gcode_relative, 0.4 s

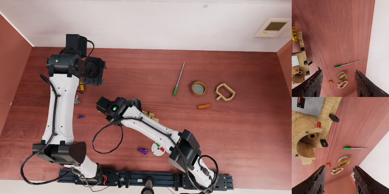R 298 55 177, 47 -34 -81, 88 22 42, 39. L 406 213 299, 40 -23 -89, 88 -16 44, 43. Camera 47 17 934, 38 2 -93, 4 -100 -1

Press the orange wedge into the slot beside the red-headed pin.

T1 G91 G1 X8.9 Y-20.7 Z12.1 A6.4 B-5.4 C-13.8 S39.8
T2 G91 G1 X0.0 Y0.0 Z0.0 A0.0 B0.0 C0.0 S43.4
